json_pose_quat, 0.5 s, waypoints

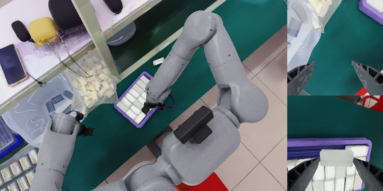R 235 -17 69, -3 21 -98, -17 96 21, 68. L 348 333 132, 0 0 -100, -77 -63 0, 82. Camera 120 124 1089, 18 -15 -97, -64 -77 0
{"right": {"position": [0.235, -0.017, 0.069], "rotation": [0.006, 0.086, -0.991, -0.105], "gripper": 0.068}, "left": {"position": [0.348, 0.333, 0.132], "rotation": [0.000, -0.904, 0.429, 0.001], "gripper": 0.082}}

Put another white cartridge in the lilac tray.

{"right": {"position": [0.236, -0.017, 0.040], "rotation": [0.006, 0.086, -0.991, -0.101], "gripper": 0.057}, "left": {"position": [0.347, 0.332, 0.132], "rotation": [0.000, -0.904, 0.428, 0.000]}}
